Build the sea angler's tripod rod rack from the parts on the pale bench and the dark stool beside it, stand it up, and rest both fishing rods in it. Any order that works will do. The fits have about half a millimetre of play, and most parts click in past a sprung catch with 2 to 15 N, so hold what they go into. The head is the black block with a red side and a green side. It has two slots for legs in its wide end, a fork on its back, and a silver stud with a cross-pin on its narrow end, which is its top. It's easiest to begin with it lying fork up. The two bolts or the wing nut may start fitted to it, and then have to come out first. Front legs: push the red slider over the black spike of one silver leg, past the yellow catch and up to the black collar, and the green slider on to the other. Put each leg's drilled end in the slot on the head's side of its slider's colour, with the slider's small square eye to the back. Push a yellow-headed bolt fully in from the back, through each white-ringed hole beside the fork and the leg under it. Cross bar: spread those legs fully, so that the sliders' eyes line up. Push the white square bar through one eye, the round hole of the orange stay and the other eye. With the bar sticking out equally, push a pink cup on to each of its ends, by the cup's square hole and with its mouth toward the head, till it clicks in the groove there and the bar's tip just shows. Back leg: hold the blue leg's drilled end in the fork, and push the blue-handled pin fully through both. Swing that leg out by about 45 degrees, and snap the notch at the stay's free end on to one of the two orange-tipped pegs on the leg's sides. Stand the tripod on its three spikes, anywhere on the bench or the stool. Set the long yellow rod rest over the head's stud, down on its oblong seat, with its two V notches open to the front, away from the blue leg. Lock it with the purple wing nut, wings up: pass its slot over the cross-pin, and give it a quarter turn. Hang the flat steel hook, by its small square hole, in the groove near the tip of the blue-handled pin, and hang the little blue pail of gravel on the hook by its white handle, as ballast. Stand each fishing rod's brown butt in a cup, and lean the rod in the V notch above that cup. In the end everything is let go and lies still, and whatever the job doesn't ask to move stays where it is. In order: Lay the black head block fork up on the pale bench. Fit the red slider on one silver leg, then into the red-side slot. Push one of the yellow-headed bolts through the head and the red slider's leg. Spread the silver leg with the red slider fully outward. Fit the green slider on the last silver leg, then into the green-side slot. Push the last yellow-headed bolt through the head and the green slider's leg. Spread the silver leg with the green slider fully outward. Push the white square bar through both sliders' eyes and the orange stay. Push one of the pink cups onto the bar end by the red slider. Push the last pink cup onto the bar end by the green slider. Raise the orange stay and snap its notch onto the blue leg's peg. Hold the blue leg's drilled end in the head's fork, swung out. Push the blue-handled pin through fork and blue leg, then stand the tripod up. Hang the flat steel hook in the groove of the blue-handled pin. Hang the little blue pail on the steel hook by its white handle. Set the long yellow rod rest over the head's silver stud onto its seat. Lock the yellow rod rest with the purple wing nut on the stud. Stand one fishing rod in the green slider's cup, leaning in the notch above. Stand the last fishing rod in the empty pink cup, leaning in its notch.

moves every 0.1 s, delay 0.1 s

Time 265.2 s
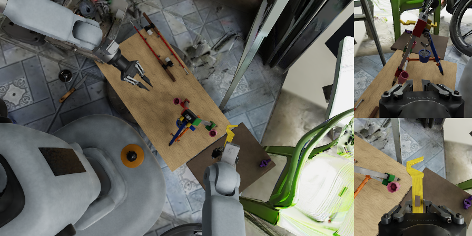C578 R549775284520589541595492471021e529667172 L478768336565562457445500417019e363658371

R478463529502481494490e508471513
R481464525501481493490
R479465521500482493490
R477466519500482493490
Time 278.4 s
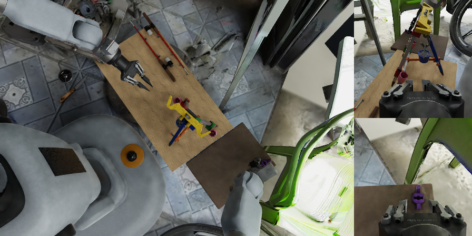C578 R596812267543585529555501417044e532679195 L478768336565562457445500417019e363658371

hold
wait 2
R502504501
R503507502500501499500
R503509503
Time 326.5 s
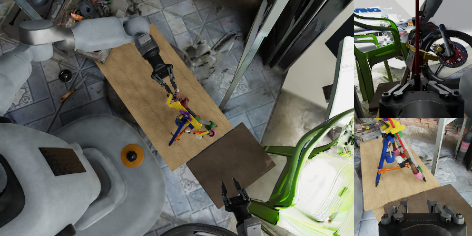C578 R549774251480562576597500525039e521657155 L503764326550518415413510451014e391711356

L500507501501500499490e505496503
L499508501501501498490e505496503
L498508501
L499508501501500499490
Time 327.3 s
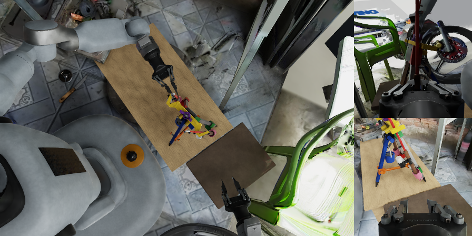C578 R549774251480562576597500525039e521657155 L503769326550518415413516453014e394712356

L497507498503501497490
L496506497504501497490
L495505496504501496490
L494505495504501496490
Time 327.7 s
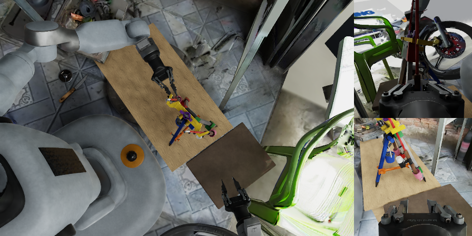C578 R549774251480562576597500525039e521657155 L502771326550520416414524455014e393712355

L496504496502500498490
L498501498
hold
hold
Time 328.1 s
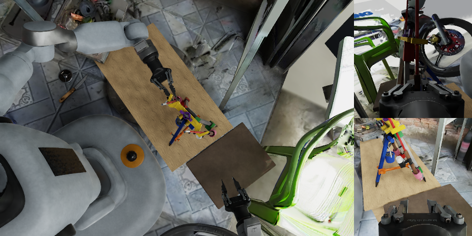C578 R549774251480562576597500525039e521657155 L502771325550521416414526456014e392712355

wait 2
L499501500500500500520
L499501500500500500520
L499500500500500500516
L499500501500500500505
L493498512
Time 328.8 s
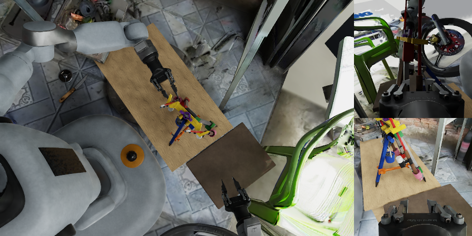C578 R549774251480562576597500525039e521657155 L501771325550521416414526456032e391712356

L486496523
L483497530502495504500
L482499528503492507500
L478501521504490510500
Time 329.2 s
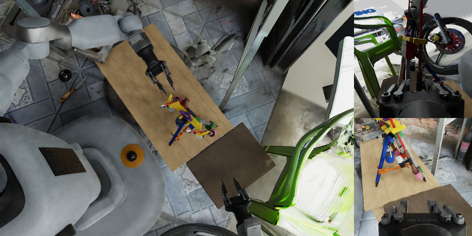C578 R549774251480562576597500525039e521657155 L495770335554525420416523451032e384708358

L478503518504488512500
L476502516503488512500
L477502515503489512500e460481501
L477503515504489512500e463480500
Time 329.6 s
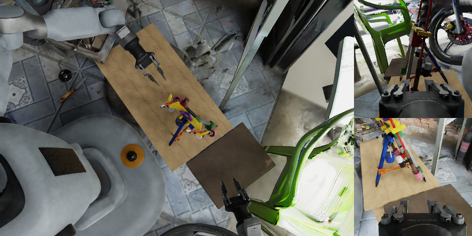C578 R549774251480562576597500525039e521657155 L487772344562540432424511436032e368699361

L479500517504488511500
L486500508502493506500
L488500506502494505500
L487502509502493507500
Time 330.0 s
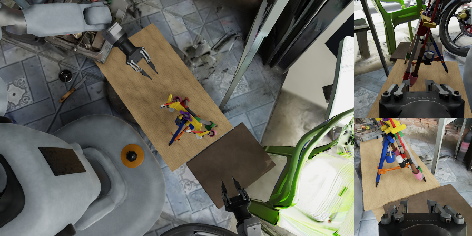C578 R549774251480562576597500525039e521657155 L481772350566550443432506426032e357692361

L485501512502493508500
L493500505501496504500
L494500503501497503500
L493502505501496504500
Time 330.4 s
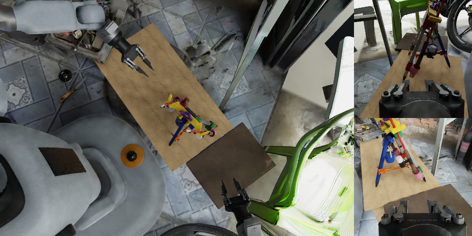C578 R549774251480562576597500525039e521657155 L477773354566556450438502421032e353687362

L492501506501496504500
L494501504501497503500
L494501504501497503500
L494501505501497503500
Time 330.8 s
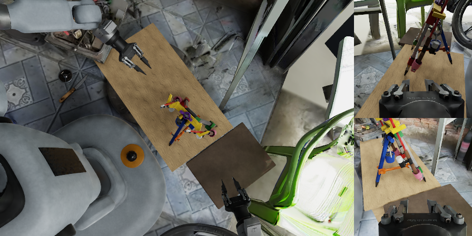C578 R549774251480562576597500525039e521657155 L474773356566560454442501418032e351684362

L494501505501497503500
L496500503501498502500
hold
hold
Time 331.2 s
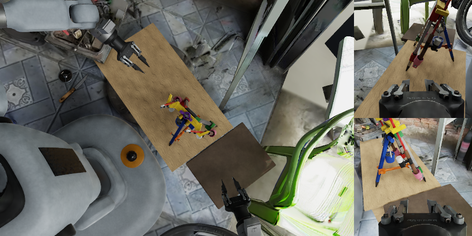C578 R549774251480562576597500525039e521657155 L473773358565562457445500417032e349682362

hold
hold
hold
hold
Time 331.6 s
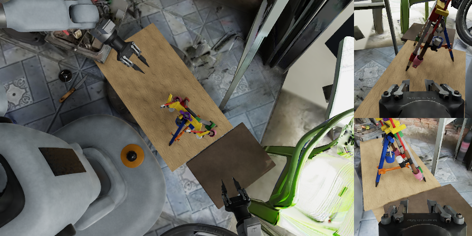C578 R549774251480562576597500525039e521657155 L473773358565562457445500417032e349682362

hold
hold
hold
hold
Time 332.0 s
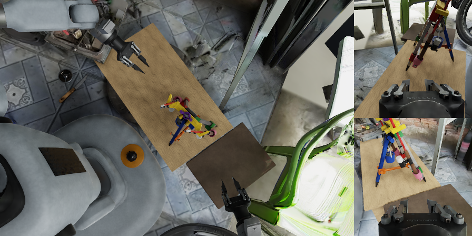C578 R549774251480562576597500525039e521657155 L473773358565562457445500417032e349682362

hold
hold
hold
hold
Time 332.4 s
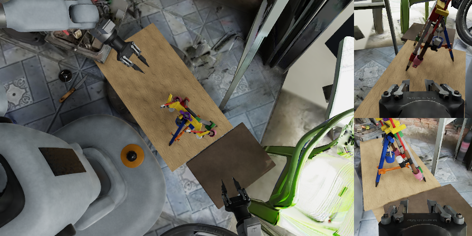C578 R549774251480562576597500525039e521657155 L473773358565562457445500417032e349682362

done
